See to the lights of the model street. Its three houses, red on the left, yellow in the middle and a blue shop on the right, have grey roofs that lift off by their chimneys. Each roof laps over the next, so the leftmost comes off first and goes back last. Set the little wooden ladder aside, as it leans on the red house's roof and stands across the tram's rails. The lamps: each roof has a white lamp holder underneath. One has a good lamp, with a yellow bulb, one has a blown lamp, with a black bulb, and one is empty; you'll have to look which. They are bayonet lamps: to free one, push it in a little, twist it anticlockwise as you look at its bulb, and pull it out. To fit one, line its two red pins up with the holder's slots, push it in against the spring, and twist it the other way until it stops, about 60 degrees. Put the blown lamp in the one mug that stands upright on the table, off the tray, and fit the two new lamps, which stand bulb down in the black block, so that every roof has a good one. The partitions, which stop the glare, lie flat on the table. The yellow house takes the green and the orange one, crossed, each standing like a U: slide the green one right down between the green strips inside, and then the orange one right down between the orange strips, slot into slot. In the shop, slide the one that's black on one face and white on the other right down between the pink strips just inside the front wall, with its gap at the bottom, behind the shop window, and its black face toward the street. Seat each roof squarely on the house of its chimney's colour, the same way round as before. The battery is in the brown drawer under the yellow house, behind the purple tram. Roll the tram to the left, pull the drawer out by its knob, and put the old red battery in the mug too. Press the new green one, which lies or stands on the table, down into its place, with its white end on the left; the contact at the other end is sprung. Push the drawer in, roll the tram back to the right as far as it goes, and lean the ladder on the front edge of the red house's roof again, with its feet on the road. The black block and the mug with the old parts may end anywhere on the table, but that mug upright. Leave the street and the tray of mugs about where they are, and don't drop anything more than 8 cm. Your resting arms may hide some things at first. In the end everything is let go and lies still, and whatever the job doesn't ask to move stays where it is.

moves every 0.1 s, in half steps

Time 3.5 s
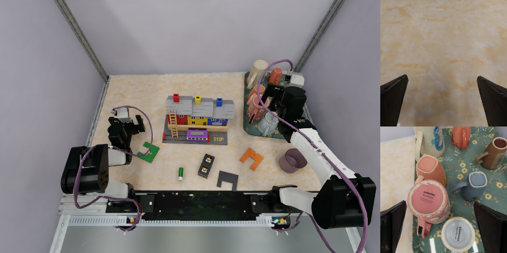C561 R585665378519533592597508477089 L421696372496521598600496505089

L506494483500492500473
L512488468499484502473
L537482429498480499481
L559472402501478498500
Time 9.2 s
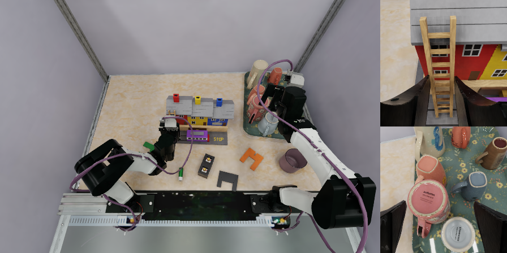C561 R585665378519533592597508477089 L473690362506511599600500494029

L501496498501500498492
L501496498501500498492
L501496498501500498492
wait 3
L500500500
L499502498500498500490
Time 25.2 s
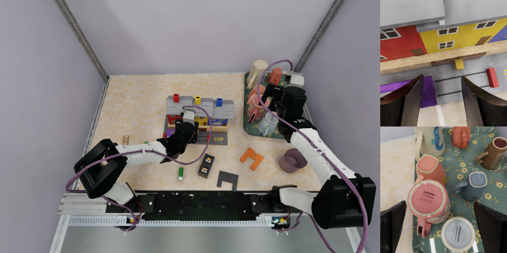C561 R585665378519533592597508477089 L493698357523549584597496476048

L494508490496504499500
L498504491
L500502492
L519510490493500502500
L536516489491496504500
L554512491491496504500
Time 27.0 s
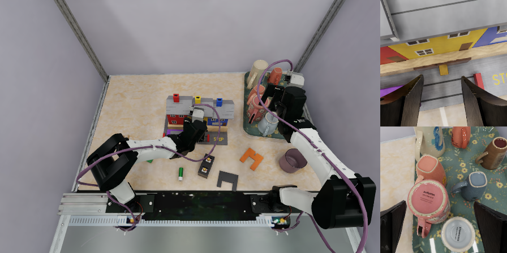C561 R585665378519533592597508477089 L500699358520552583597499477048

L502528486491506504500
L502528486491506504500
L502528486491506504500
L502528486491506504500
L500526485491506504500
L499520489493504502500
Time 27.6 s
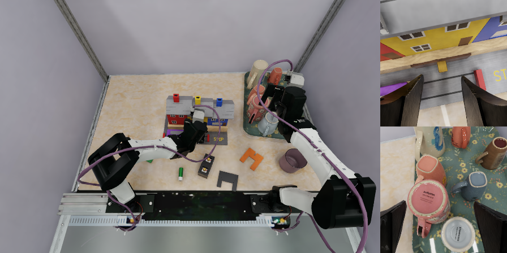C561 R585665378519533592597508477089 L501702357521555581597499475048

L500510494
L501504498
hold
hold
L501484496506500493500
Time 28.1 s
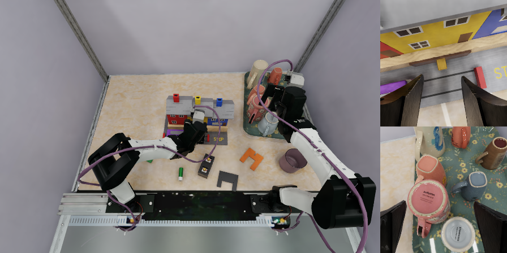C561 R585665378519533592597508477089 L500703356522556580597499474048

L501464496512500485500
L485466494512502485500
L474460497512502485500
L467462502511502488500
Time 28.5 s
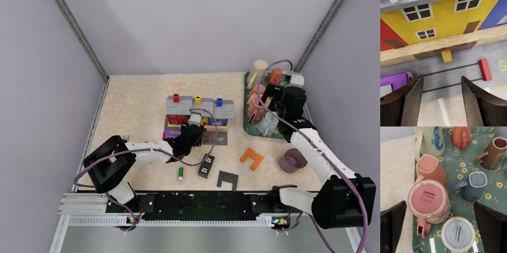C561 R585665378519533592597508477089 L497704354524555580596497473048

L465464509510500492500
L474466512510498492500
L476470514509496496500
L475474516509494498500
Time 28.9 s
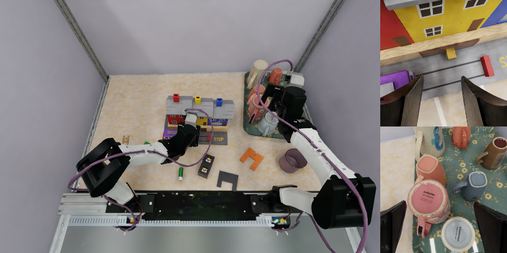C561 R585665378519533592597508477089 L495703354528554579595493471048

L475474516510492501500
L477472519510490501500
L479468519510490501500
L497476518507486504500
L514484516504482507500
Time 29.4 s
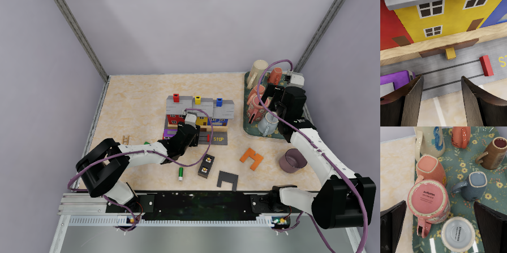C561 R585665378519533592597508477089 L495703353529554579595493470048

L532480521504482507500
L546478522505484503500
L546474514504490499500
L543470511505494495500
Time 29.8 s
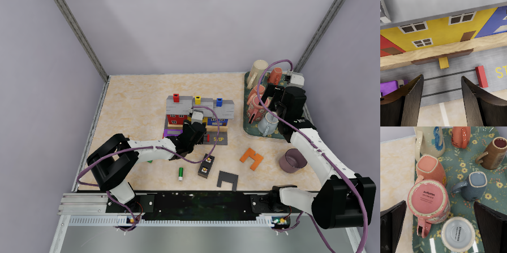C561 R585665378519533592597508477089 L500703356522555580597498475048

L515488506502498499500
L494508500498502506500
L490510499
L495508497
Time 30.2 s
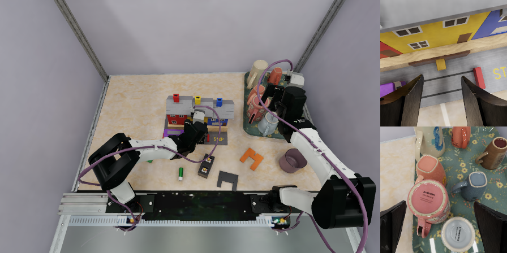C561 R585665378519533592597508477089 L501703356522556580597499475048

L496504499
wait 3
L503482497506500491500
L506464493513502483500
L491464494512502485500
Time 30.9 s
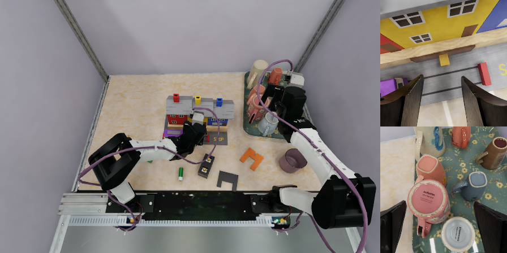C561 R585665378519533592597508477089 L499705355521557580597501474048

L482456499513504483500
L477446509513502483500
L470452513512500485500
L478460513511500488500
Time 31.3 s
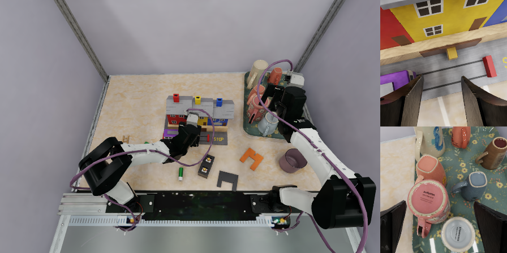C561 R585665378519533592597508477089 L495703354526555579596496472047

L476466514510496494500
L475472516511494499500
L475472516510492501500
L477470519510490501500
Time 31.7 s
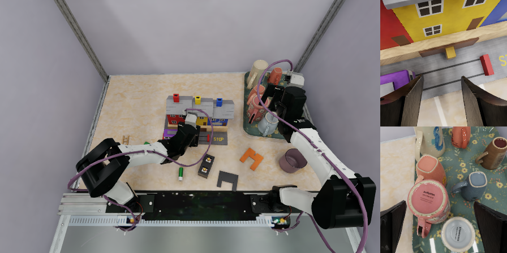C561 R585665378519533592597508477089 L495703353529554579595493470047

L479468519510488501500
L497474520507484504500
L514482518505480505500
L532478521505482505500
L546478520506484502500
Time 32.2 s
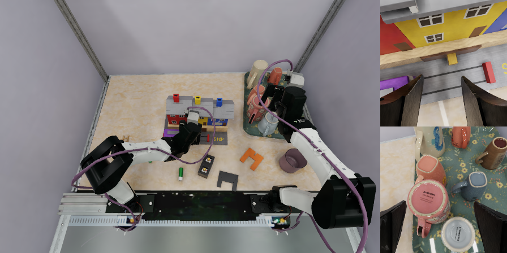C561 R585665378519533592597508477089 L496702356523555580597497474048

L549474511505492497500
L545470510506494493500
L517486506502498499500
L495506503499500504500
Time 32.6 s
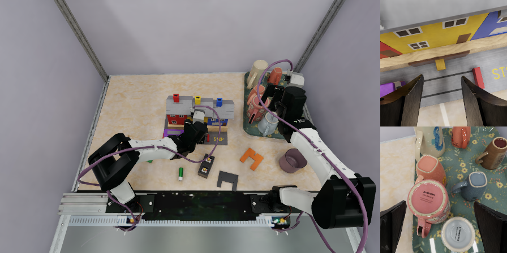C561 R585665378519533592597508477089 L501702356522555580597499475048

L492508500
L496506499
L498506499
hold
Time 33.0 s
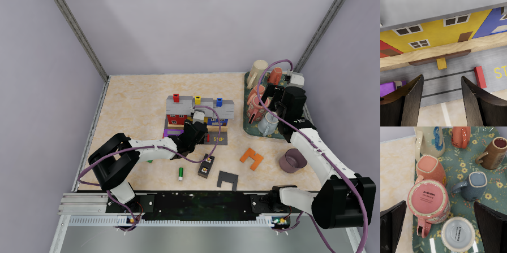C561 R585665378519533592597508477089 L501703356522556580597499474048

hold
hold
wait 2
L511502513503502495492
L522502526509502488492
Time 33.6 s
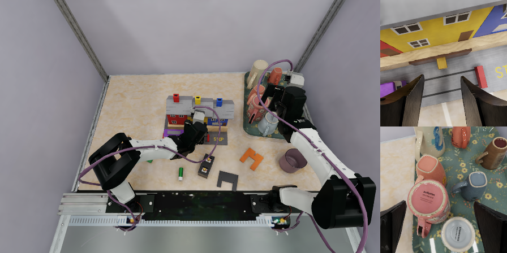C561 R585665378519533592597508477089 L501704357522556580597500474043

L523514533509502488488
L521518532509502490494
L516516525506500493500
L513512520506500493500
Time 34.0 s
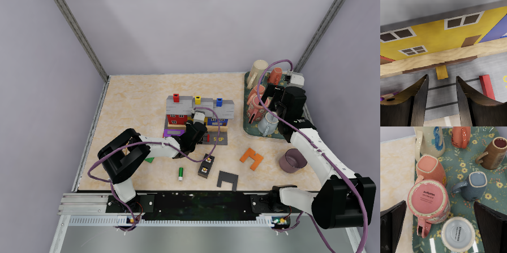C561 R585665378519533592597508477089 L501710360522556580597500474034

L508506508501500496500
L501504502500500500500
hold
hold
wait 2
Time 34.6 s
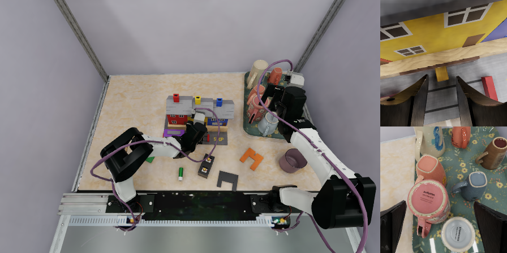C561 R585665378519533592597508477089 L501711360522556580597500474034

L502498501500500500466
L502498501500500500466
L502498501500500500479
L499498502500500500486
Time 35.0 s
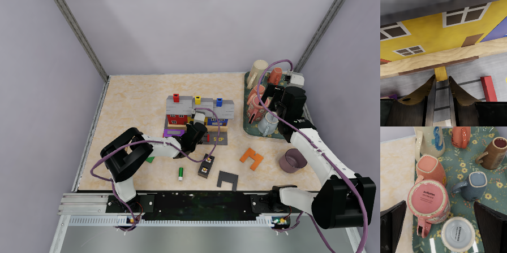C561 R585665378519533592597508477089 L502712360522556580596499474015

L499498502500500500486
L499498502500500500486
hold
L498496501
L504480486503494495490
L507462473509490490490
L505462456509488490490
L499464442509488490490
L499466440507490489490
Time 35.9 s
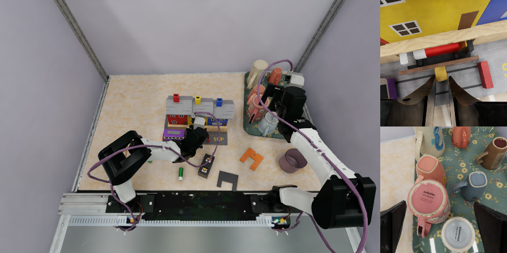C561 R585665378519533592597508477089 L501711354521556580597500475015

L498466444507490487490
L498466446507490487490
L498468446507490487490
L498468450507492487490
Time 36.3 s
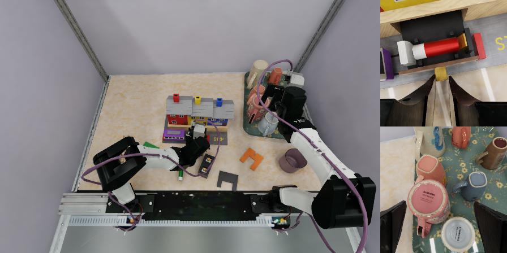C561 R585665378519533592597508477089 L501711345521556580597500475015

L500468452507492487490
L503468464507494487490
L505466472507496489490
L501484488503498495490
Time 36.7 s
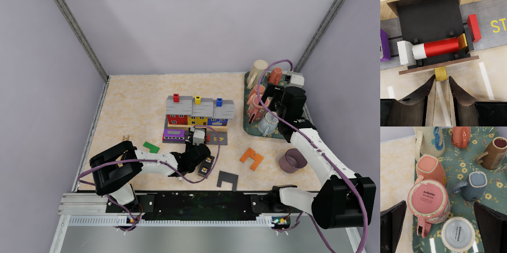C561 R585665378519533592597508477089 L500711339521556580597500475015

L497500497499502502490
hold
hold
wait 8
R492486500498498499460 L499498498500502500514
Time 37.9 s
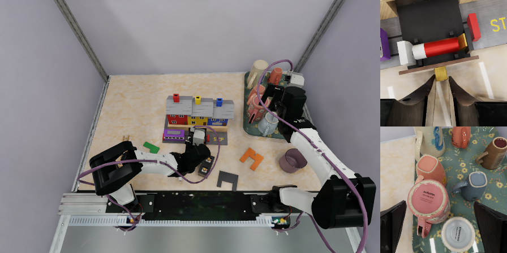C561 R585665378519533592597508477084 L500711339521556580597500475015

R483472502497496497460 L499498498500502500511
R457464497489490493460 L497500497499500502510
R434454493484484490473 L496498501
R404450488477476486478 L494470490503490495500
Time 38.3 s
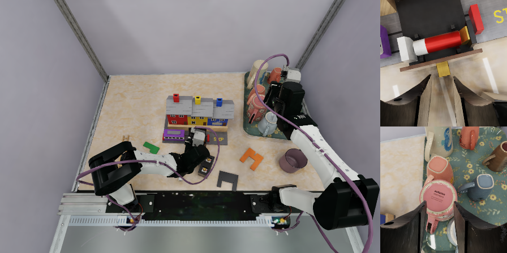C561 R578659378513535593598506484030 L499713338521558578596503472026

R391458482470472482490 L493444478507486489500
R386468470465466475500 L495404472507484487500
R384474460464462470500 L497376470508484486500
R386486444465458466500 L488362476505480489500
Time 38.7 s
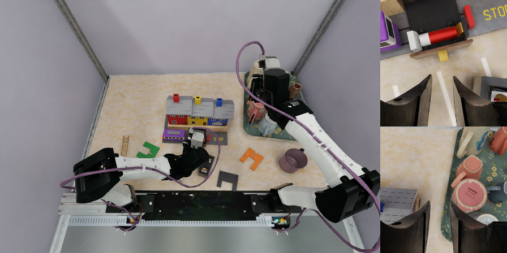C561 R556650376497545589600498504025 L498701332523557579596501471026

R388490436468456465500 L481356479503478490500
R383506426468448463500 L459390434494478492500
R378516421468440463500 L442424388486480496500
R379536417471434461500 L417450359481486501500
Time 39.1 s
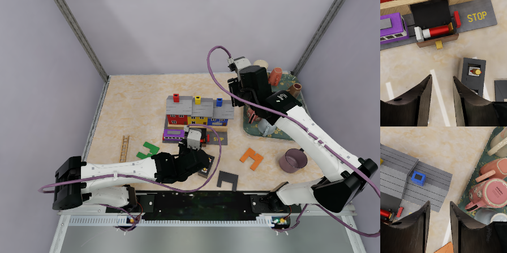C561 R538648368482555581595488529025 L497685323525558578596496472026

R377548415471426461500 L399452356483488504500
R383566416473422462500 L378436382486494507500
R388574422475418461500 L367420400489500510500
R398586432478416463500 L365408440482512514500
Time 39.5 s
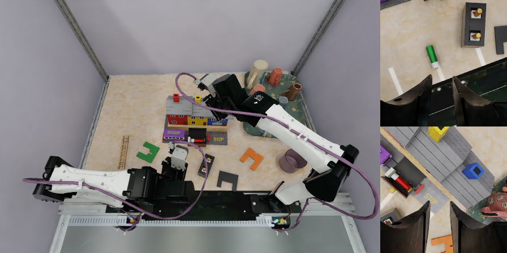C561 R518657356466570563575480563025 L484677299529567568593496464026

R402594440480412464500 L370404468470524519500
R409602454481410468500 L418394522479528503500
R414608463480408472500 L466386553491536487500
R430612490479414478500 L493388585515536483500
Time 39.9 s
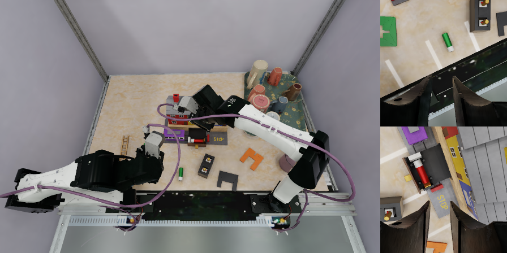C561 R504676349459584536536479591025 L467659301537573557589488457026

R445612515480420482500 L507382601532536481500
R462600521481440487500 L500376614551530488500
R479590519480458489500 L487370621562524491500
R493564511484476492500 L484384601556516492500
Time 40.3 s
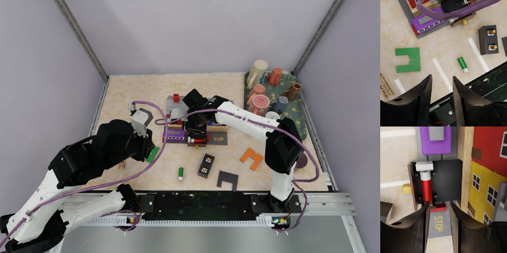C561 R498695352460591515508487599025 L460647318541562567587494451026

R496542501487486493500 L487402583546508491500
R499524496491492496500 L498424555534504490500
R499514496490496497500 L502438542523500490500
R505520483489500493500 L509480529505498495500
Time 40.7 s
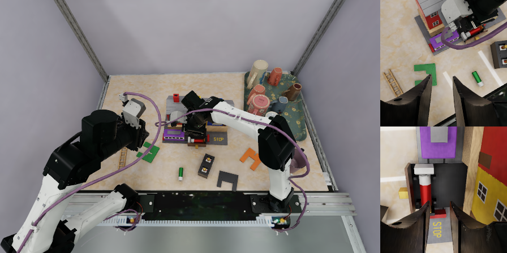C561 R497699352462592512505490599025 L456641325541555573586501450026

R508530469489502487500 L512518526491498502500
R510526470491502487500 L513516520490498499500
R513522474491502487500 L512512518492496500500
R512520476490502489500 L510506517495496497500
